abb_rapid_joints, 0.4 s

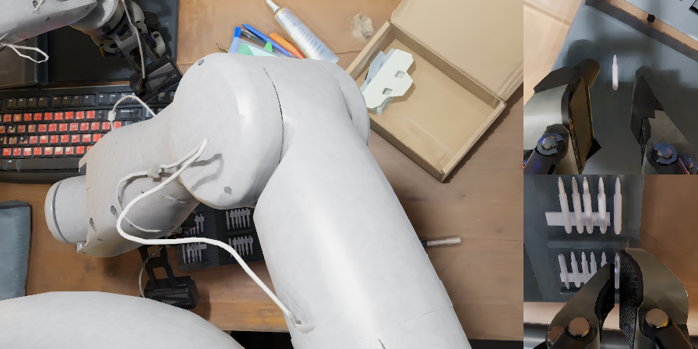R joints 2 -114 -46 -76 -80 -49 5, 220 125 16, 0 0 -100, -16 99 0, 2. L joints -9 -80 58 -57 88 -35 26, 488 191 43, 0 -1 -100, -51 86 -1, 17. Camera 152 -201 854, 17 23 -96, 5 -97 -23
T_ROB_R: MoveAbsJ [1.9,-114.3,-46.0,-76.4,-80.0,-49.0,4.9], vmax, fine, tool0;
T_ROB_R: g_MoveTo 1.9;
T_ROB_L: MoveAbsJ [-8.9,-80.0,57.8,-57.3,87.9,-35.3,26.2], vmax, fine, tool0;
T_ROB_L: g_MoveTo 17.3;

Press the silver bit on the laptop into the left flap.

T_ROB_R: g_MoveTo 0.0;
T_ROB_L: MoveAbsJ [-7.4,-80.5,57.9,-55.5,88.0,-34.8,26.3], vmax, fine, tool0;
T_ROB_L: g_MoveTo 18.4;
